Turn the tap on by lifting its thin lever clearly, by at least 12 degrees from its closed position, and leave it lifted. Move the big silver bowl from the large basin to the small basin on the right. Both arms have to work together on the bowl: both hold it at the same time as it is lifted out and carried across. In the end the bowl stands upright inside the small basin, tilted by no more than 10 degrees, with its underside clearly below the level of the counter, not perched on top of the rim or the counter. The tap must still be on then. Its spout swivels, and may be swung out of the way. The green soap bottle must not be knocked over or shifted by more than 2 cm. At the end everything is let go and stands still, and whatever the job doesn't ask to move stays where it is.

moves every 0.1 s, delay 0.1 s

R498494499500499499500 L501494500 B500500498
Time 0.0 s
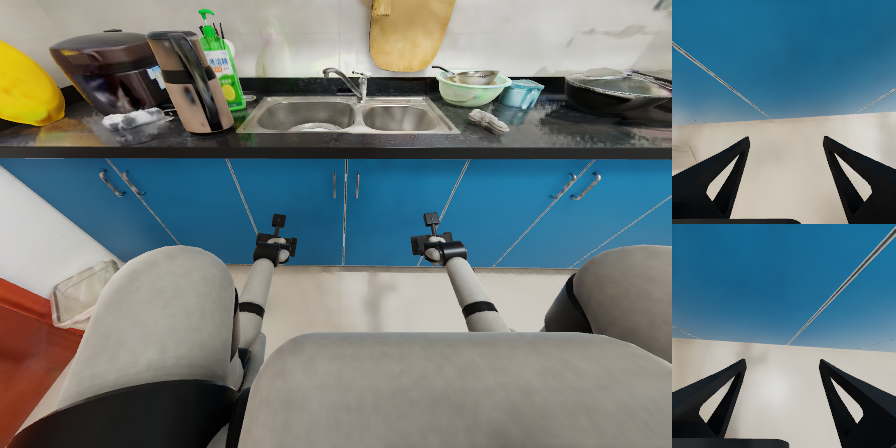C546 R584659379515567573598480498089e572604263 L443659380488568573598520498089e452604264

R495485501500496498500 L503488500
R493471498500493497500 L504474499501501498500
R490463493498490496500 L505466496500501497500
R484453491498487495493 L505454496501501496493
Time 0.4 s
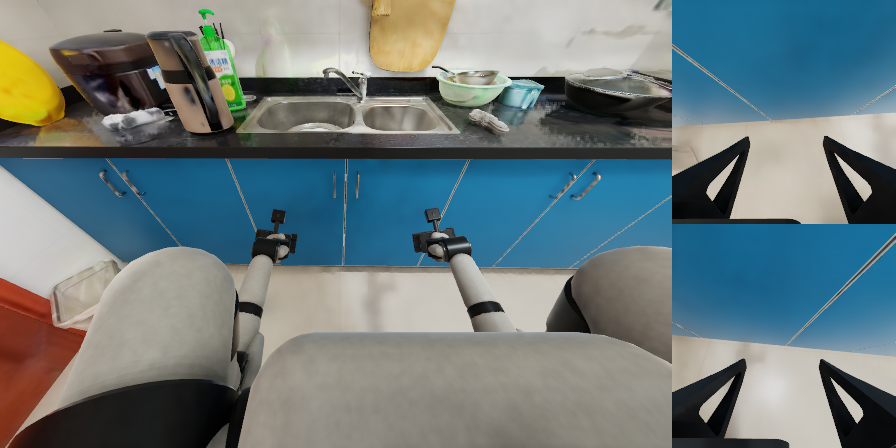C546 R583651378513567573597477503089e575603261 L444652380489568573598519497089e451604263

R484448489498485494493 L508449496501502496493e498501496
R484445489498485494492 L509447496501502496492e500500499
R485446488497485493500 L509448495501502496500
R483445489497485493494 L510447496501502495494
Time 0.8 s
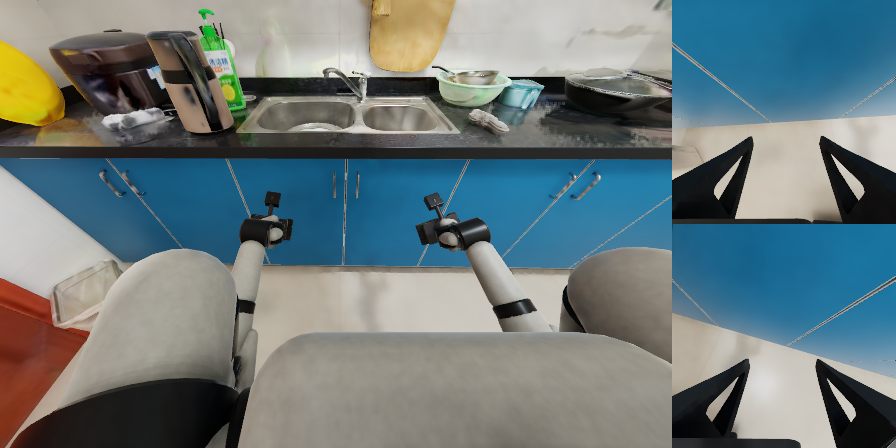C546 R577630372503571571593471524078e588597259 L446629377493568573599514496079e449603262

R484440492499485493500 L510445497501502495500
R484442491499485494494 L509441499502502496494
R484443490498485494500 L510440500502502496500
R486442490498485493494 L512442499502502495494
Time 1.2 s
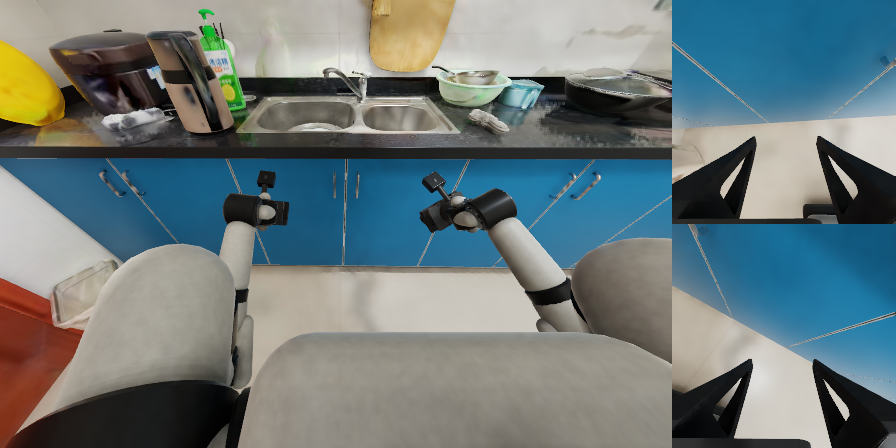C546 R571610369495573568585467541072e598588261 L449612374497569572599510494072e448601265

R487440490499485492500 L511441499502502495500
R486441490499486493494 L511440499502502495493
R487441490498486493500 L507440500505504497500
R493461494499492495500e516446505 L502462500501501499500e492474506
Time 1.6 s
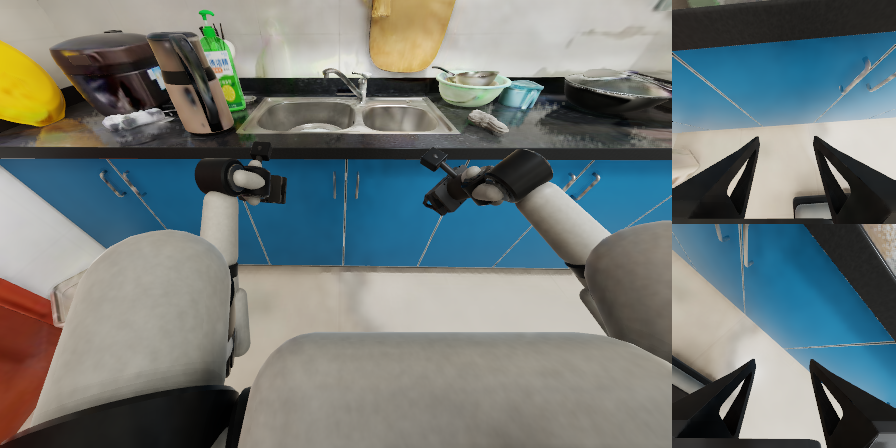C546 R567591364486576564572463559065e612573267 L457592371504567574600503492064e450597272

R493460495500491494500 L502467498502502499500
R495479494498493497500 L507477496498501499500
R494463495499491495500 L508467495500504498500
R496471497500494496500 L505475496498501499500
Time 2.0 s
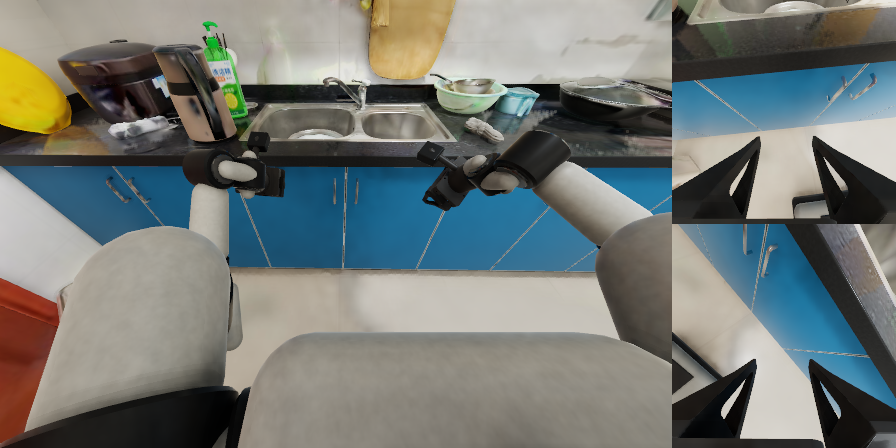C545 R563581366482578560562462569064e616553272 L457582374508566574599501488063e446589276

R495468495499490495492e511431497 L508471492498504500490
R492464494498485494492e511419496 L513470488497508500490
R497457494498484491491 L517466484497512501488
R499453498500484491500 L516466484496513502494
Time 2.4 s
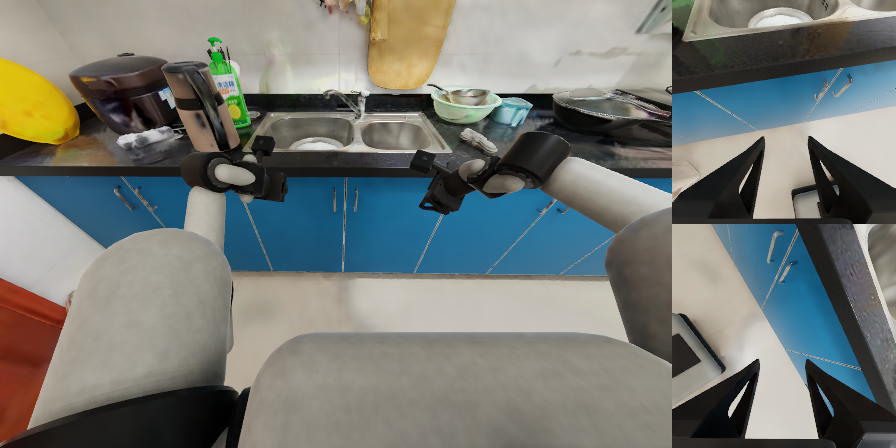C546 R555586364477581553546461580054e614547272 L457587373517568571597500477050e437592277

R496460495498483491493 L516467484497513502490
R496463494498483491500e500440495 L516468484497513502493
R495460495498483492493e498448495 L519467484498515501490
R497459497499483492500 L516468485498514502494
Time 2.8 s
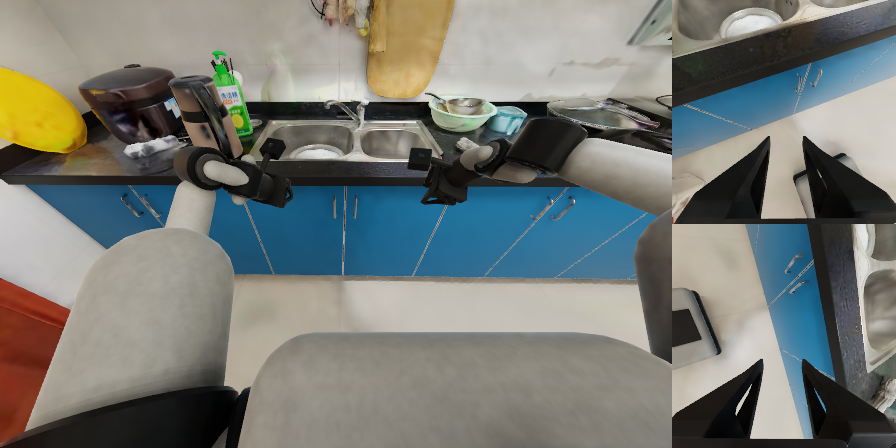C546 R554583357472586542521463590045e619536268 L468587362530572562590500457036e431587272

R497463497499483491494 L515469485498513502490
R495466493497483492500 L517468483498514501493e476462507
R496468495499485493494 L516470486499513501492
R497472496499486493500 L514476488499511501500
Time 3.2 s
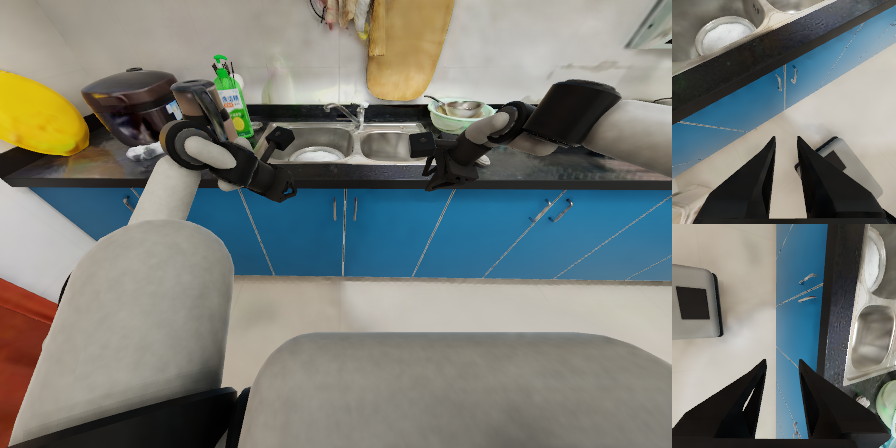C546 R554572354471590533496465594037e619527265 L476578356539575554581500441024e424576274

R499480498500491494500 L511483491499508501500e482472504
R500483501501495496500e495486497 L508488494499506500500e482473500
R498491500501497498500e495489497 L504493498
R500494500 L502495500
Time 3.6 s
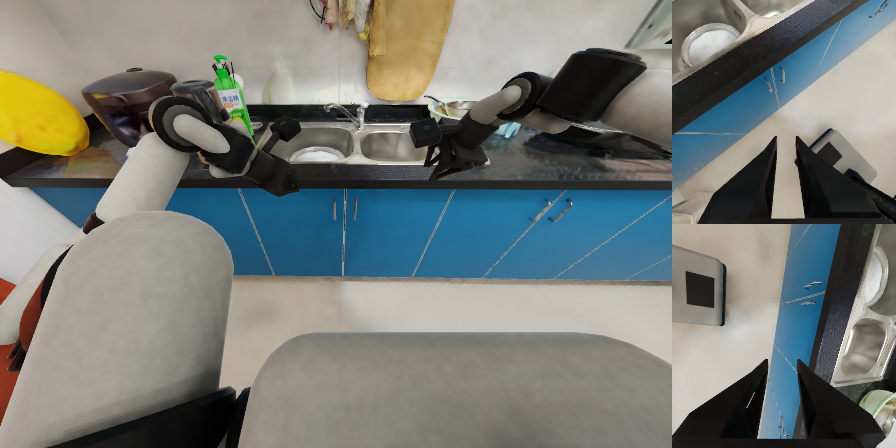C546 R554567354474592530487466593035e618524265 L479574353542576549576500435022e419568275

R500497500 L502497500
R500498500 L502497500
R500498500 L503497500
R500498500 L503497500
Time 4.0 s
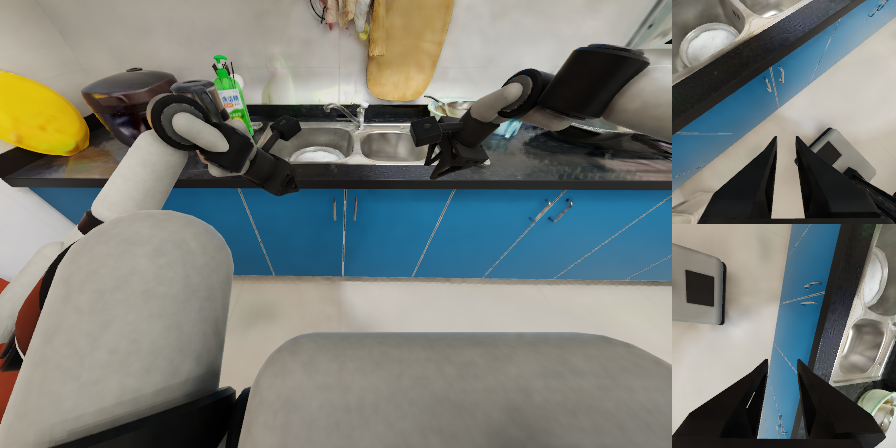C546 R554566354474592530486466593035e618523265 L479574353542576549576500434022e419567275

L502497501
L501497500
L501498500
hold
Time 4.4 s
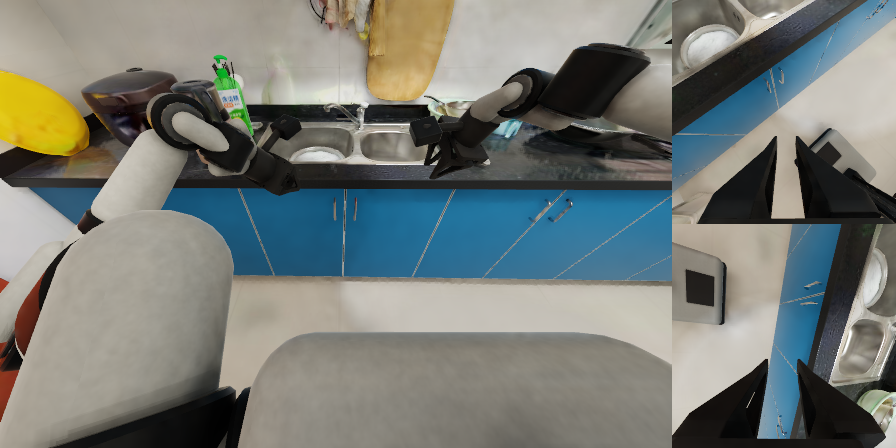C546 R554566353474592530486466593035e618523265 L479574353543576549575500434022e419567275

B505500500
B510499500
B515498500
B518498500
B519497500
B519497499
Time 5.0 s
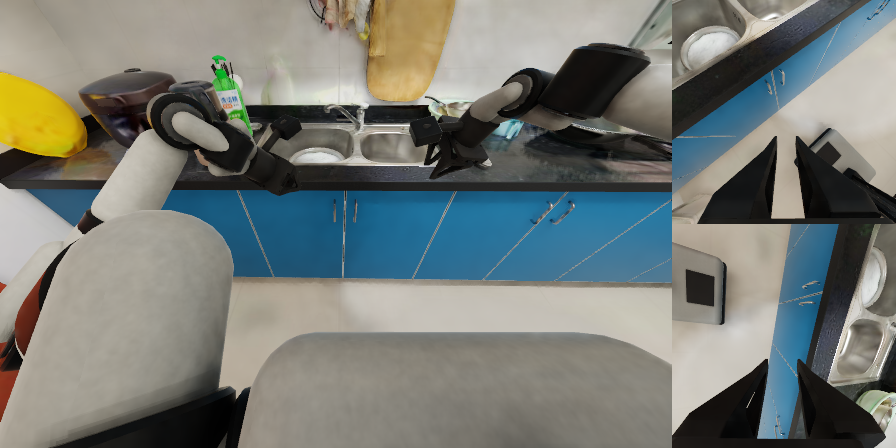C546 R551566354473592530485466593035e616522266 L476573352542576549576499435022e417567273

B519497500
B519497500
B519497499
B519497499
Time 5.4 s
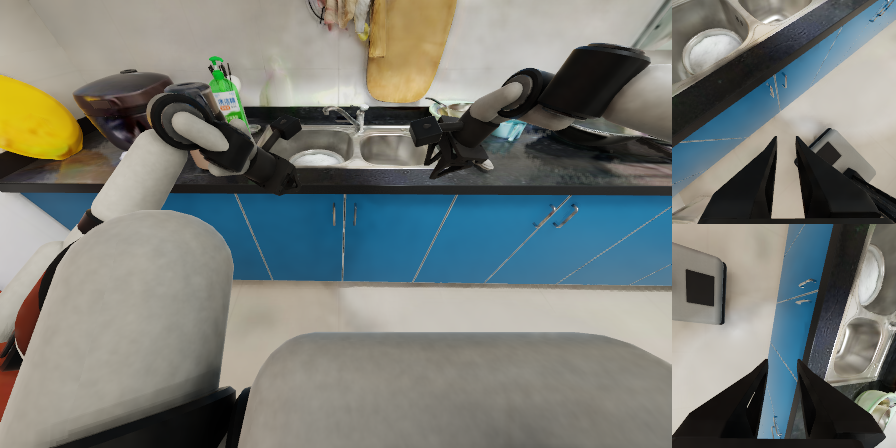C546 R549566355474592530485465593035e614522267 L475573353543576549576499435022e415567275

B519497500
B519497500
B519497500
B519497500
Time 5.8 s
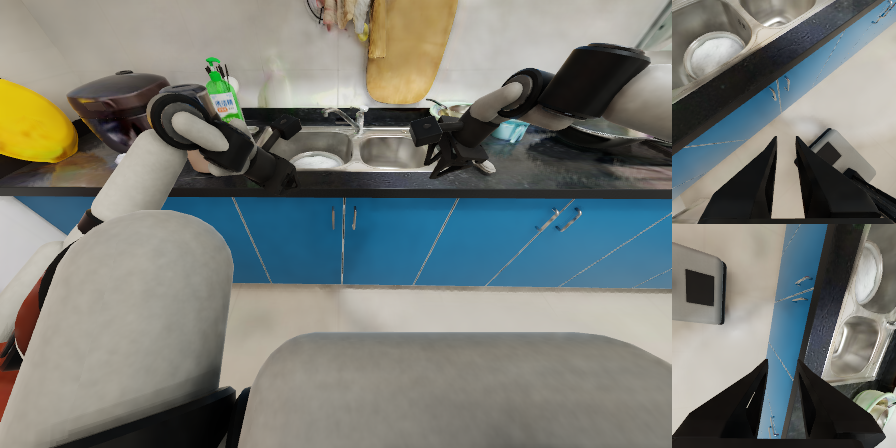C546 R547566355473592530484465592035e612522268 L472573353542576550577499436022e413567274

B519497499
B519497499
B519497499
B519497500
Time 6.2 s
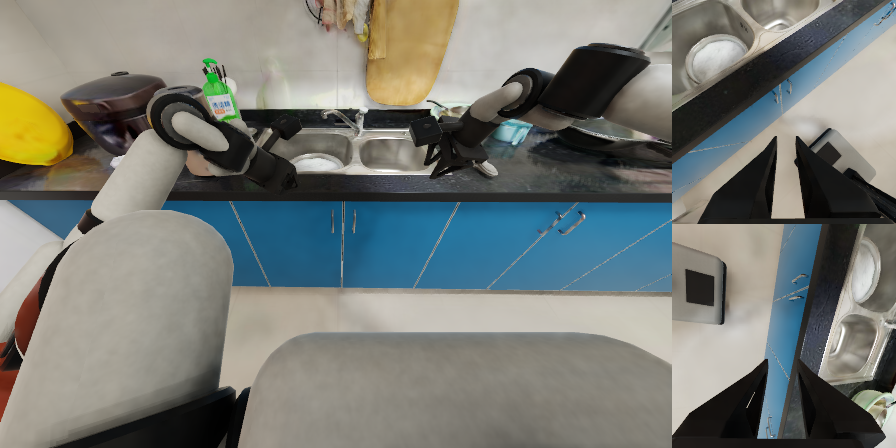C546 R550566355473592530484465592035e616523268 L476573353542576550577500436022e417567273

B518497500
B518497500
B518497499
B519497499
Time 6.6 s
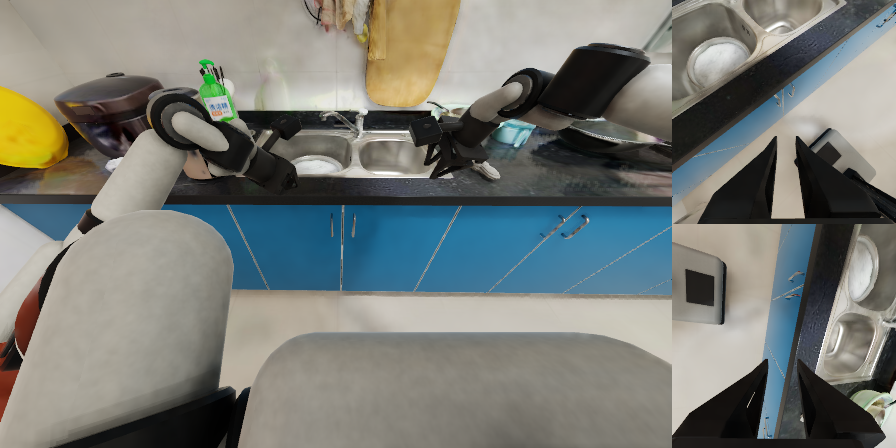C546 R550567356473592530484465592035e616523269 L476574354542576550577500436022e417568275

B519497500
B519497500
B519497499
B519497499
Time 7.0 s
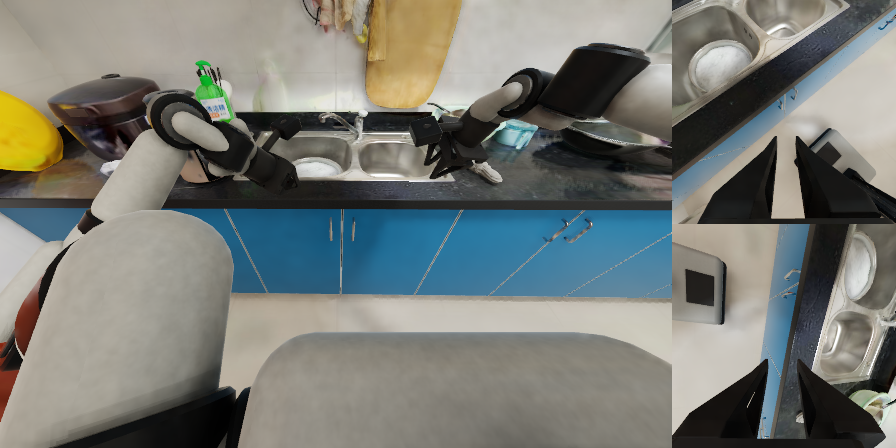C546 R552567355474592530485465593035e617523267 L477574353543576549576500435022e418568275

B519497500
B519497500
B519497500
B519497500
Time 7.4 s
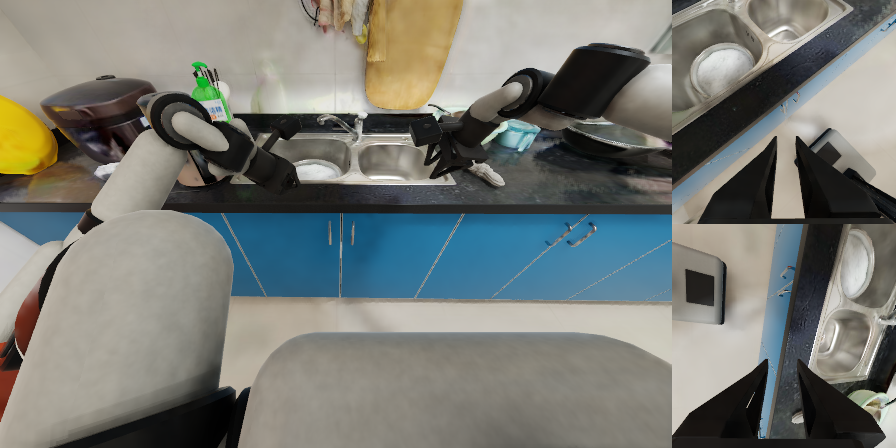C546 R552566355474592530485465593035e616523267 L477574354543576549576500435022e417567276

B519497499
B519497499
B519497499
B519497500
